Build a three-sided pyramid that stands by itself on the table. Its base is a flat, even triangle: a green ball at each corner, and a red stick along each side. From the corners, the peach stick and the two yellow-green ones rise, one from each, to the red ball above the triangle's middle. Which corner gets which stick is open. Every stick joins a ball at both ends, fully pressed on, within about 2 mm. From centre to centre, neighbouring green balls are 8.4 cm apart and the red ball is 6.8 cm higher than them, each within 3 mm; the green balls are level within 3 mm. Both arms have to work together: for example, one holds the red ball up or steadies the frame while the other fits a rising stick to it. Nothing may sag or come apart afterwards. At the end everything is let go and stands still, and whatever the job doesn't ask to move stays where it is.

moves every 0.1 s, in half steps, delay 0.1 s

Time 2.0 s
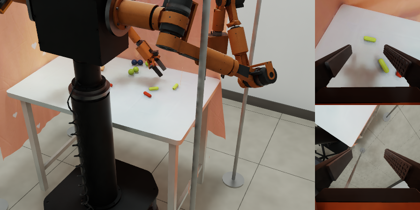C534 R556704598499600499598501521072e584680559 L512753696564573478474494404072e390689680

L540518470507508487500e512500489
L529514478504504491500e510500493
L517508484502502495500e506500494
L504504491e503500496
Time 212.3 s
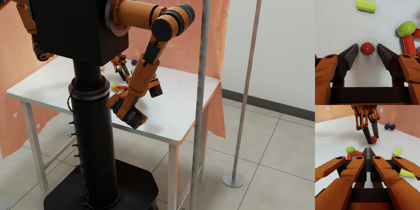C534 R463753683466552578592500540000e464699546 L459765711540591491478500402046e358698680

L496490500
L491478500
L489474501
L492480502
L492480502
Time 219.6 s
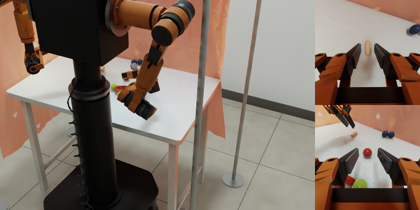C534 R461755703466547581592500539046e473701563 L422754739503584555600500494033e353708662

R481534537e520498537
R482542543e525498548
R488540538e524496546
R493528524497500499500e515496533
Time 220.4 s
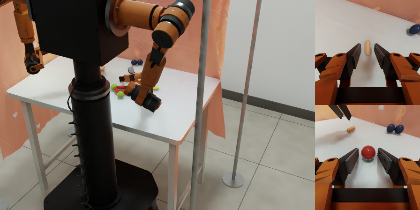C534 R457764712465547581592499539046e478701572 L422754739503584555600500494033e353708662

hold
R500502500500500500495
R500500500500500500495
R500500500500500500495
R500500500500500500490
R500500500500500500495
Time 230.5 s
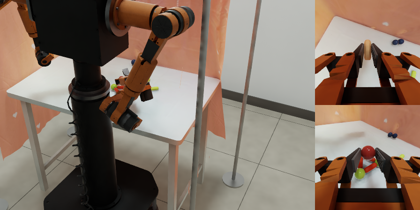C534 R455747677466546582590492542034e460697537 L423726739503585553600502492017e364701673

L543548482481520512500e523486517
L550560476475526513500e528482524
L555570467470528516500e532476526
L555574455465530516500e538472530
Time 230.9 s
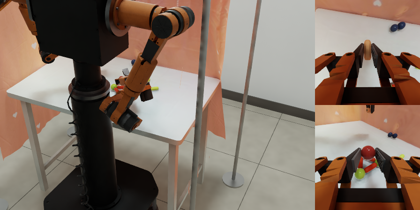C534 R455747677466546582590492542034e460697537 L433739734501593537596509473017e369698677

L552574445460532514500e541468530
L548570436456530512500e542464532
L543560427453528509500e545460533
L538548421452524507500e545456533
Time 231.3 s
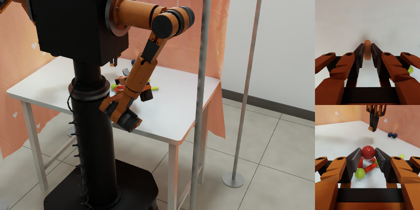C534 R455747677466546582590492542034e460697537 L443754720497600505586505449017e378691684

L536534418450520504500e546454532
L534520419450516499500e543452529
L535504420453510497500e541452526
L533492426457506496500e537454523
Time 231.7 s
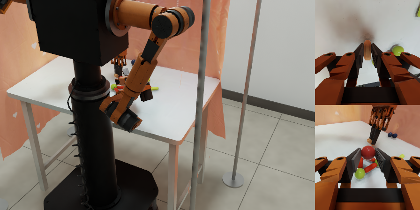C534 R455747677466546582590492542034e460697537 L449760703495595469579485441017e387681690

L535482434460504492500e534456521
L534476444464500492500e530460518
L532472454471496493500e525466514
L529474464476496493500e519472510
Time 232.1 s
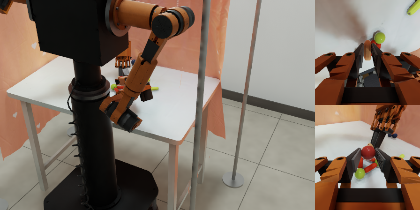C534 R455747677466546582590492542034e460697537 L456755690500584445577465447017e393674693

L522480477483496493500e515478508
L514486488491496496500e507488505
L504494495e503496501
hold
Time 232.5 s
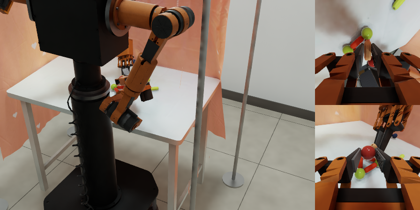C534 R455747677466546582590492542034e460697537 L460752686504579439577458451017e395670695

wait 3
L499502498
L500504496500502500500
L501504497
L499504498
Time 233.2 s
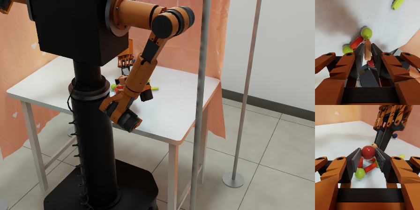C534 R455747677466546582590492542034e460697537 L459752686504579438576458451017e395671695

L500502496
L500502496498502501500
L499502498e507488505
L500502496
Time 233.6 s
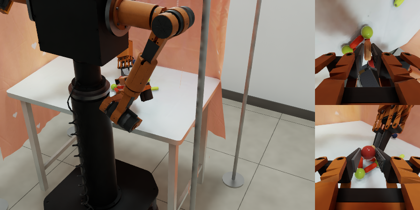C534 R455747677466546582590492542034e460697537 L459754685502578438576458450017e395670694

L500502496
L500504496
L501504497
hold
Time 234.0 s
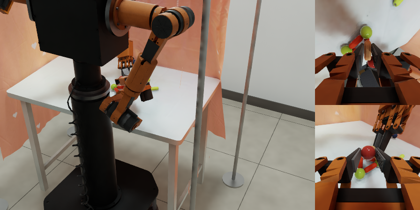C534 R455747677466546582590492542034e460697537 L459753685503578438576458450017e396670695

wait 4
L500502500
L499504498
L501504497
L501504497
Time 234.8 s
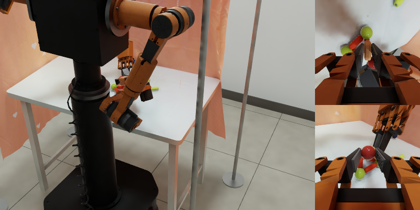C534 R455747677466546582590492542034e460697537 L459754685503578438576458451017e396670694

L501504497
hold
Le503492505
Le503492505
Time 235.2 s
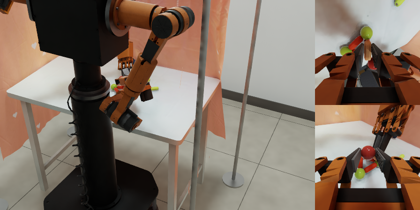C534 R455747677466546582590492542034e460697537 L460755684502578438576458450017e396670694

hold
hold
hold
L501498502e507494501
L505496502e512490501
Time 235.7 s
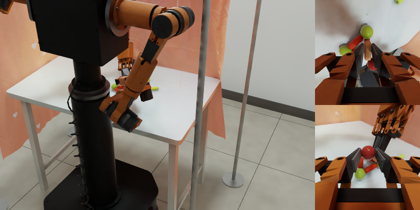C534 R455747677466546582590492542034e460697537 L460755684502578438576458450017e396670695

L506496503e513490500
L504496503e509494500
hold
hold
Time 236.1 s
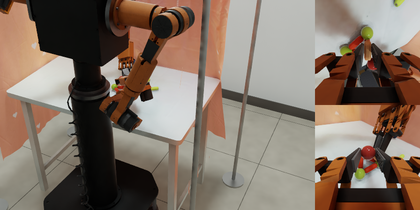C534 R455747677466546582590492542034e460697537 L460755684502578438576458450017e397669695

hold
hold
L501500497e504498498
L503500496e505498497
Le508496498
Le506496499
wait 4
L499502498e506496499
L498504496498502501500e508496498
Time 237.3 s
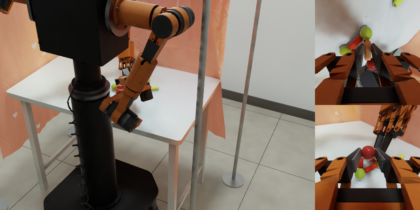C534 R455747677466546582590492542034e460697537 L460754684502578438576458450017e397669695

L498504496e510496497
Le502500499
hold
hold
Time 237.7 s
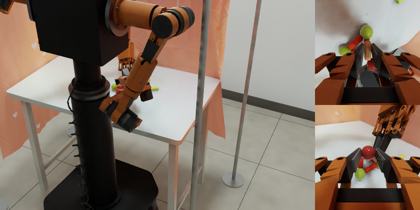C534 R455747677466546582590492542034e460697537 L460755683501578437576458450017e398668694

hold
hold
L501498502e498500501
L500496504e498500501
L501498506503498501500e498500501
L501500502e496500502
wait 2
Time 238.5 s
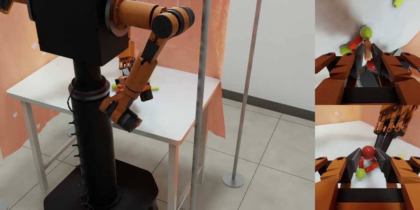C534 R455747677466546582590492542034e460697537 L460754684502579438576459450017e397668695

hold
hold
L500504500e506496499
L500514500e512496496
L500518500499500498500e511496494
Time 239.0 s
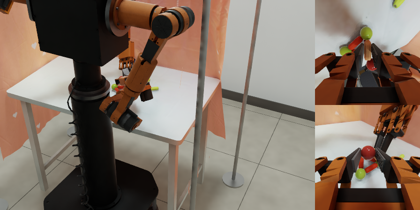C534 R455747677466546582590492542034e460697537 L460755684502578438576459450017e398668695

L500510500e507498496
hold
hold
hold
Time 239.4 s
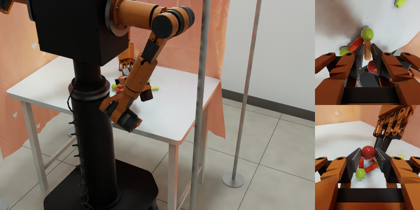C534 R455747677466546582590492542034e460697537 L461756684503578437576458451017e398668694

hold
R498500508e502502508
R494500523e509508518
R496498527e511508521
R499498514e507504512
R500500504
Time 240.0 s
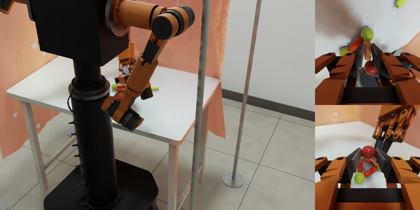C534 R454747681466546582590492542034e461698539 L461756684503578437576458451017e398668694

hold
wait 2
L502498499503498501500
L501498497506496503500
L498500496506496503500
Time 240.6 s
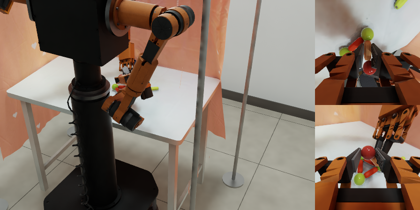C534 R454747681466546582590492543034e461698539 L461756684503580439577460451017e396670694

L498500496506494503500
L500498496506494503500
L500498496506496503500
hold
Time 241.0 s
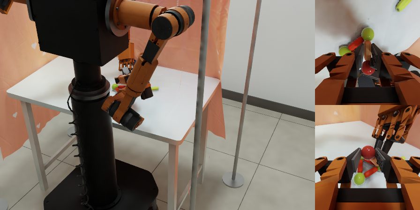C534 R454748681466546582590491543034e461698539 L461756684503583444580465452017e392673694

hold
hold
hold
L500500500498500501514
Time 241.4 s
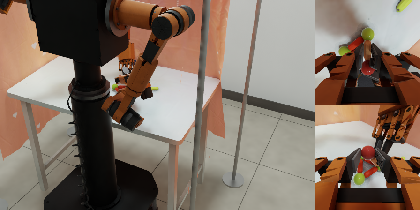C534 R454748681466546582590492543034e461698539 L461756684503583444580465452017e392673694

L500500500498500501511
L500498500500500500508
hold
hold
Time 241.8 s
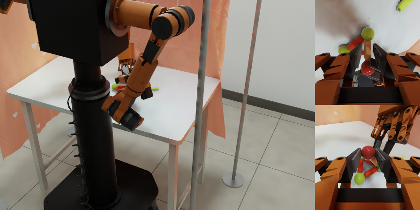C534 R454748681466546582590492543034e461698539 L461756683503583444580465452026e392673694

hold
L502492508
L504484516
L507480521
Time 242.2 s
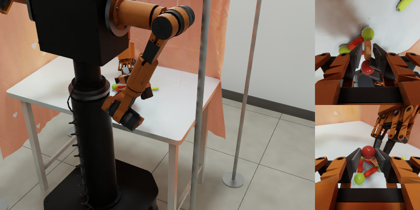C534 R454748681466546582590492543034e461698539 L461755685502583444581465452026e393672695

L507480521
L505488513
L505486513
L505482518
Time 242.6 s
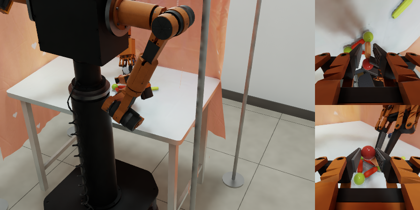C534 R454748681466546582590492543034e461698539 L462752689502583444581466452026e395668696

L504480520
L504480520
L505486513
L503482505
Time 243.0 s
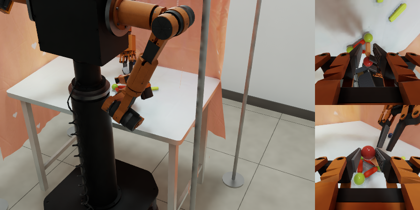C534 R454748681466546582590492543034e461698539 L463748693503583444581465452026e397664698

L500474500e485492515
L500472500e484490517
L497472504
L498482501
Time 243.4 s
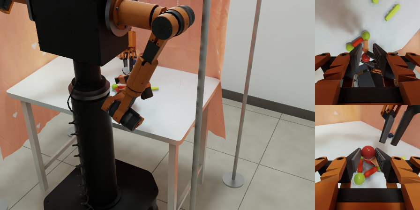C534 R454748681466546582590492543034e461698539 L463743692503583444581465453026e396662700

L500482500500500500506
L500476500500500500506
L500472500500500500505
L500470500
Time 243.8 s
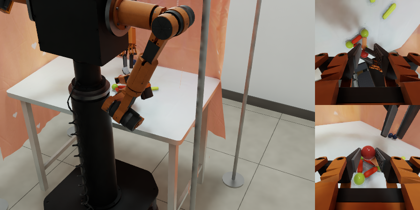C534 R454748681466546582590492543034e461698539 L463738692503583444581465453031e394661701

L500480500
L500494500
hold
hold
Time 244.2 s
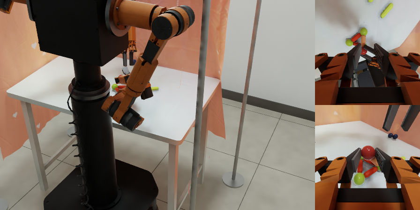C534 R454748681466546582590492543034e461698539 L463736692503583444581465452031e394662701

hold
L501504497502504499500e501506497
L502518492509512495500e502520487
L509532486518522491500e504538473
L517540480523530488500e508552460
L527538479527534483500e510558450
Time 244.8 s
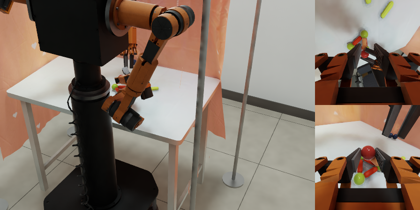C534 R454748681466546582590492543034e461698539 L464741690500589454571467437031e394668697

L535528481528532481500e508562446
L538518487528526481500e505558445
L536508490525520482500e502550449
L528502494519514485500e503540458
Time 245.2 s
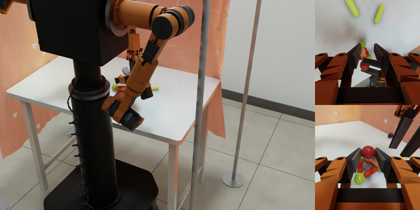C534 R454748681466546582590492543034e461698539 L472745688505596473552474418031e396678687

L519500497511508490500e499524473
L505500497504502495500e499510489
hold
hold
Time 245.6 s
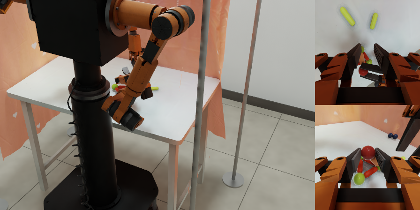C534 R454748681466546582590492543034e461698539 L475745687509597477548475416031e396682683

hold
hold
L507506501502502499500e502504495
L520522499510506493500e499520478
L534536496520512483500e492540455
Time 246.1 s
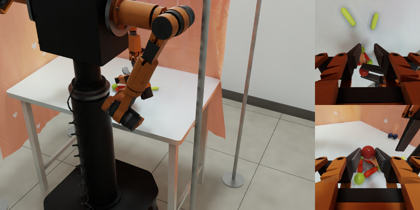C534 R454748681466546582590492543034e461698539 L476747688511597480546478414031e395685679

L546542494526516477500e487554437
L553538490530518475500e486556426
L555524489532518474500e484554423
L550510487530516475500e483546425
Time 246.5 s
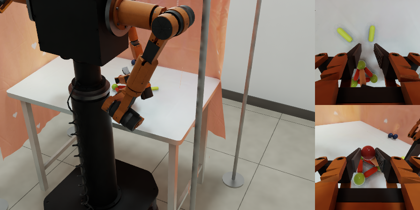C534 R454748681466546582590492543034e461698539 L487754687527596499531491405031e393694667

L539500488524512481500e485536438
L523498492515506490500e491520462
L507500496506502494500e496508484
L502500499
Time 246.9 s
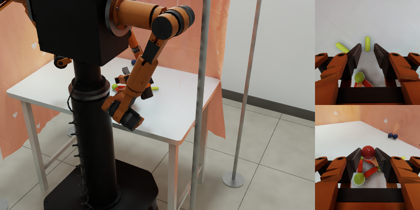C534 R454748681466546582590492543034e461698539 L492754685536593509525500403031e391700658

hold
hold
hold
L506524503e503498501
L517570507500502500500e502500499
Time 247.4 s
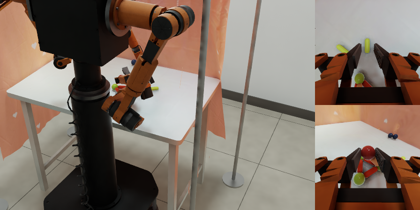C534 R454748681466546582590492543034e461698539 L493755685537592509524500403031e391700657

L515580508e504500498
L506540503e502500499
L502508499
hold
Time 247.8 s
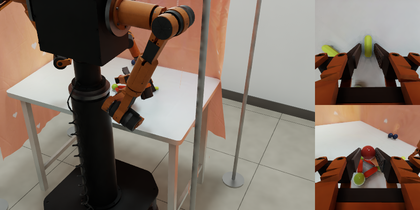C534 R454748681466546582590492543034e461698539 L494767686536593508524500403031e391700657

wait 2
L503498501
L505496502
L504496500500500500495e501492520
L502498499500500500495e499494519
L499500503501502502495
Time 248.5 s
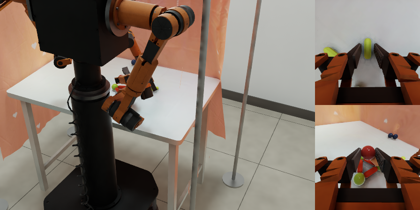C534 R454748681466546582590492543034e461698539 L496765686537593509524500403027e391700659

L500500500500500500492
L500500500500500500495
L500502500500500500492
L500500500500500500492
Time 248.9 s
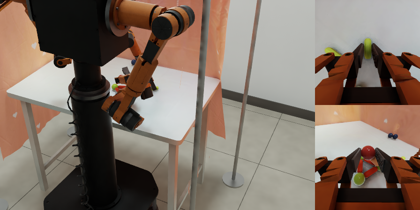C534 R454748681466546582590492543034e461698539 L496765686537593509524500403019e391699660

L500500500500500500495
L500500500500500500493
L500500500500500500495
L500500500500500500495
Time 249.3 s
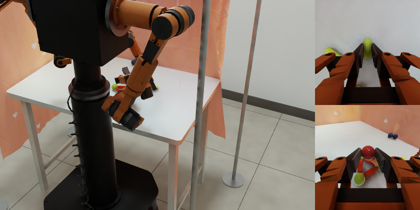C534 R454748681466546582590492543034e461698539 L496765686537593509524500403017e391700660

L497488499500500500506
L495476498
L493472499
L495476498e495494521
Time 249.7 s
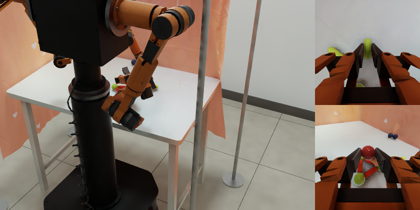C534 R454748681466546582590492543034e461698539 L495762686537593509524500403017e391699661

L495478498e494492523
L494474501
L493472499
L495476498
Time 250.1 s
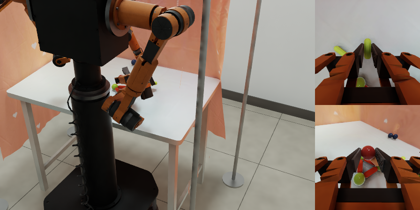C534 R454748681466546582590492543034e461698539 L494756686537593509524500403017e390699663

L497476499
L499472498
L500470500
L500472500e505490518
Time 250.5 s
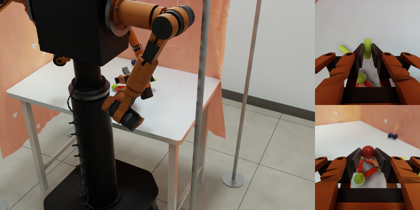C534 R454748681466546582590492543034e461698539 L493751686536593509524500403017e390698665

L502482499e502490517
L501482502
L500476500
L500472500
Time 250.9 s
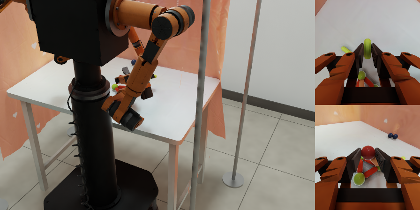C534 R454748681466546582590492543034e461698539 L493746686536593509524500403017e391696667

L500472500
L500480500
L500492500
hold
